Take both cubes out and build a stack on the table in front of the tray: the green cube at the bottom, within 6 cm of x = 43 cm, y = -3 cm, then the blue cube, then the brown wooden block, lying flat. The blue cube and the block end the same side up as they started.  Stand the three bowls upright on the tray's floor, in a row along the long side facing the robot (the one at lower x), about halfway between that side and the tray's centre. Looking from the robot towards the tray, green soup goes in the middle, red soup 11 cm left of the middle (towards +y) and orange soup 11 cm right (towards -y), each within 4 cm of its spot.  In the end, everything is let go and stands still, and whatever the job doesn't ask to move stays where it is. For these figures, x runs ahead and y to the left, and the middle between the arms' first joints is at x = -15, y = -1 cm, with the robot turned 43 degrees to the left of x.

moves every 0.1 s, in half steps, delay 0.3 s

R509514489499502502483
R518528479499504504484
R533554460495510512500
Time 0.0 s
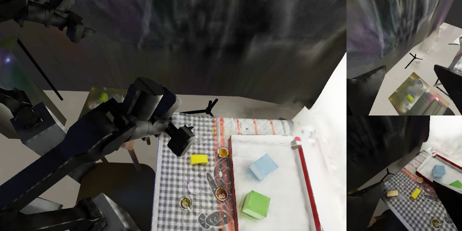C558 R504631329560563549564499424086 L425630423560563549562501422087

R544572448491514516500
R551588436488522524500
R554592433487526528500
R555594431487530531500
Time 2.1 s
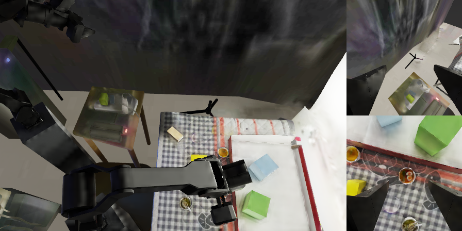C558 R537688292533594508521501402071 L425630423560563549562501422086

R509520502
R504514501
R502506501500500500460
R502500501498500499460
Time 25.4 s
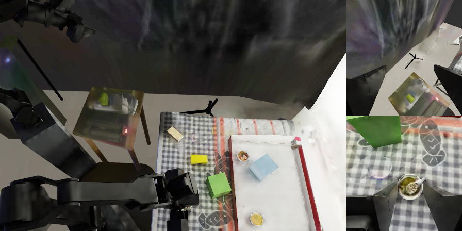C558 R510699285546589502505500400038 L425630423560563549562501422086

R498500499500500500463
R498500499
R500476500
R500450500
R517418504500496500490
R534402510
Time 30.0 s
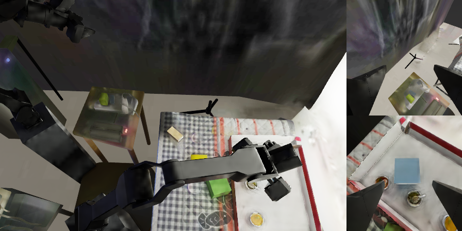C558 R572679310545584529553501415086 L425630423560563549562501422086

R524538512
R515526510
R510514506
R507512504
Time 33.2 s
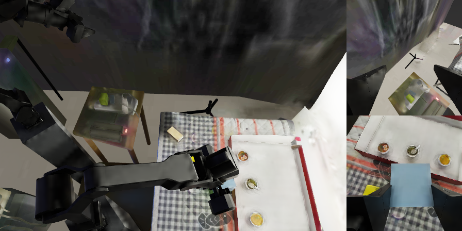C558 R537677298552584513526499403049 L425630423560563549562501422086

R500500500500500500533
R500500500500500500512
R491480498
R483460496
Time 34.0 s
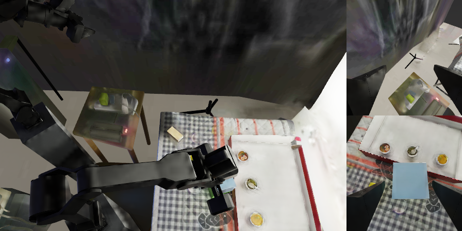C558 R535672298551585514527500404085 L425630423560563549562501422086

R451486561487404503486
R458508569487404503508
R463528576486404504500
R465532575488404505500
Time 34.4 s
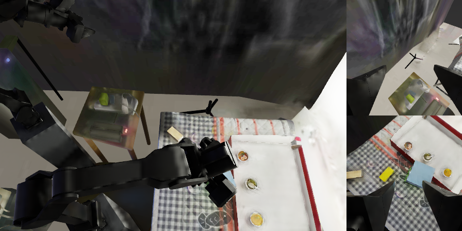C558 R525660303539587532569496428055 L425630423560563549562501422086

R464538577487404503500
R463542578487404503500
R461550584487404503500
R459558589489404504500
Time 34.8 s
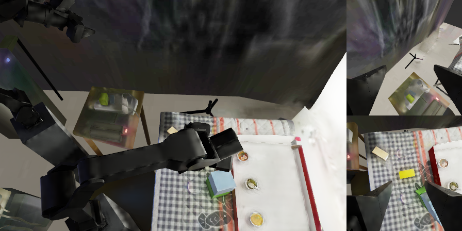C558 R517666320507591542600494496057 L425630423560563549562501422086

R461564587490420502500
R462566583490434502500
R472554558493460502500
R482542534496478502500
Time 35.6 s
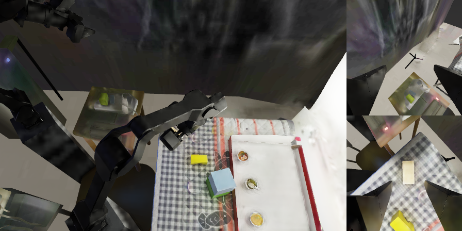C558 R504686346475594524570501572057 L425630423560563549562501422086

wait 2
R498516506
R494534510
R491548514
R488554514
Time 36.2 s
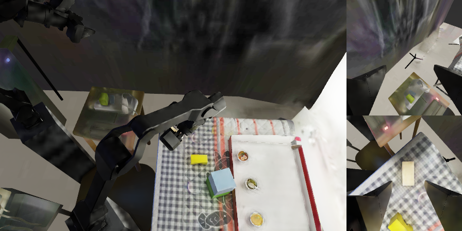C558 R504687346475594524569500572057 L425630423560563549562501422086

R491544511
R491530508
R496518505
R496514502
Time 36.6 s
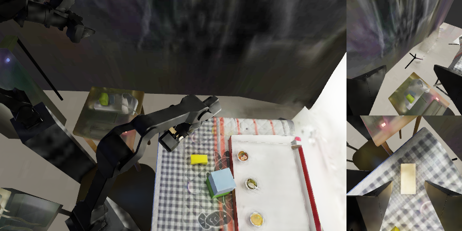C558 R502697349475594524569500573057 L425630423560563549562501422086

R499508502498502499460
R500502500498502499460
R501500498500500500460
R500500500500500500474
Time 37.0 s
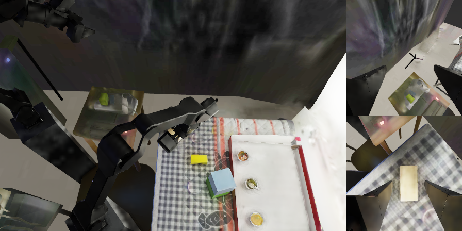C558 R501699350475594524569500572042 L425630423560563549562501422086

R500500500500500500475
R500500500500500500475
R501500498500500500475
hold
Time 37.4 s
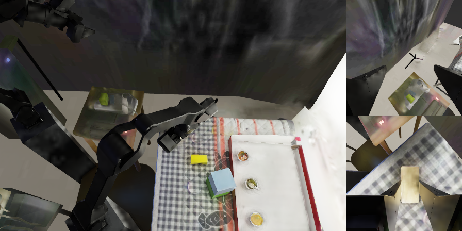C558 R501699350475594523569500572025 L425630423560563549562501422086

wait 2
R500478500
R497454500
R504416493501532498490
R510394485502564501490
R525400464502590501490
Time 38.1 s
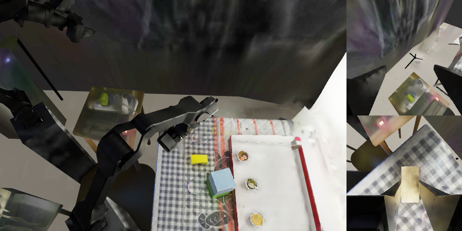C558 R501697350475594524569500572025 L425630423560563549562501422086

R535416443502596501490
R542440428502600501490
R547454425502602501490
R550466419502602501490
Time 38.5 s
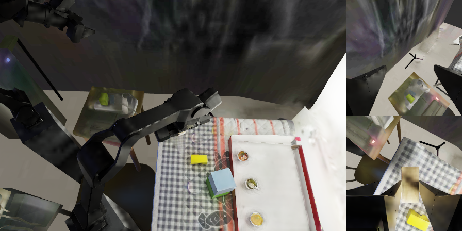C558 R505676343491594533596500526025 L425630423560563549562501422086

R549468416500602500490
R553470409500600500490
R557472404503602500490
R563478394503596500490
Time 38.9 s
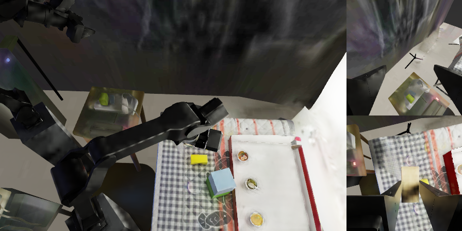C558 R515667328514594531590501457025 L425630423560563549562501422086

R567480386501592498490
R563500407500566500490
R555520431500544500490
R539532470502518501490
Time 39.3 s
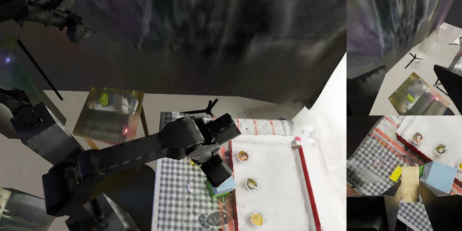C558 R526663310529594518550501413025 L425630423560563549562501422086

R526532491500506500490
R513524500
R507518501
R503508500
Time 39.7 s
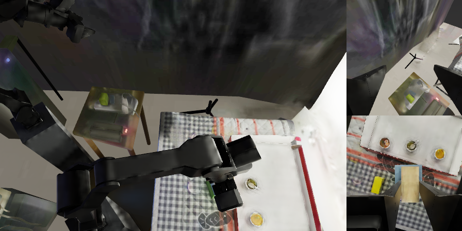C558 R536667298533594509524501403025 L425630423560563549562501422086

R502504501
hold
hold
R500502500500500500531
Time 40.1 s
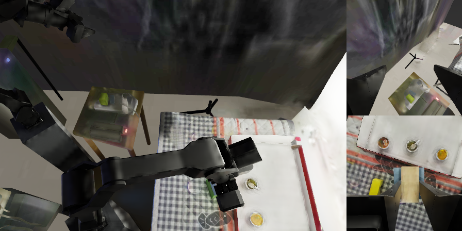C558 R537670298533594509524501403025 L425630423560563549562501422086

R500502500500500500531
R500500500500500500528
R500500500500500500507
R493478499
R483458499
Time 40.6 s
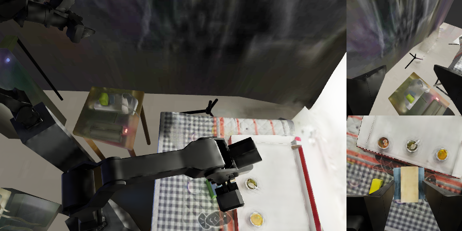C558 R537670298533594509524501403057 L425630423560563549562501422086

R473420514506494484530
R464396530510488469530
R462384539512482458517
R462386542513480456500
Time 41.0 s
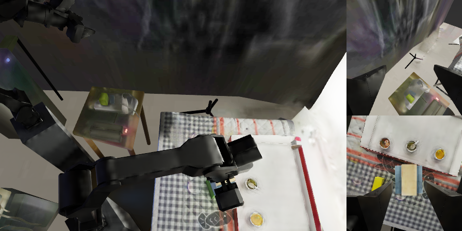C558 R535664298534594509525501403062 L425630423560563549562501422086

R471414531509486468500
R479440522504494483500
R491474508
R496488505
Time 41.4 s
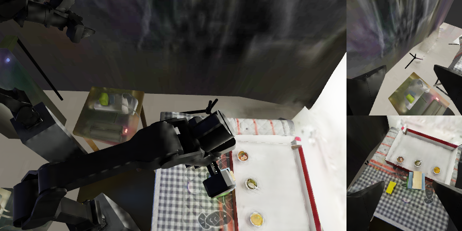C558 R527640307557579523537501407086 L425630423560563549562501422086

R500498500
hold
hold
hold
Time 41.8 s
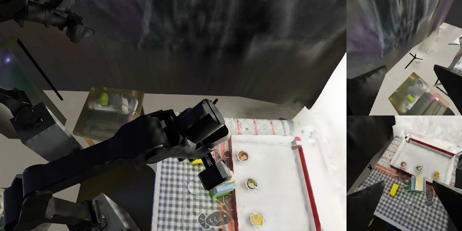C558 R526636308559577524538500407086 L425630423560563549562501422086

hold
hold
hold
hold
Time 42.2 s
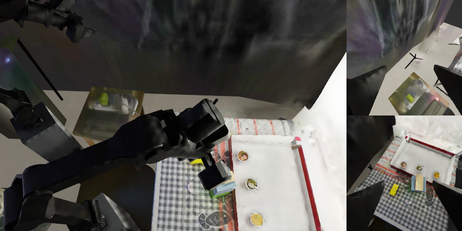C558 R526636308559577524538500407086 L425630423560563549562501422086

hold
hold
hold
hold
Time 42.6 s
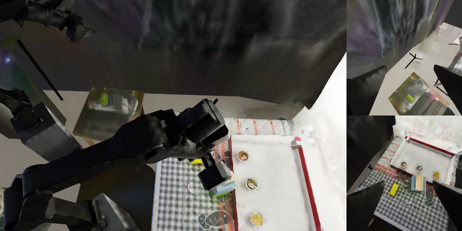C558 R526636308559577524538500407086 L425630423560563549562501422086

hold
hold
hold
hold
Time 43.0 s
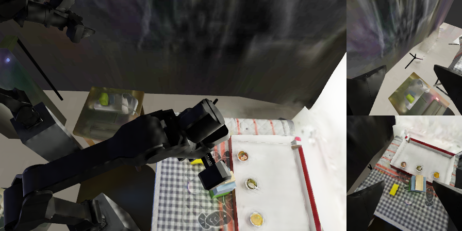C558 R526636308559577524538500407086 L425630423560563549562501422086

done
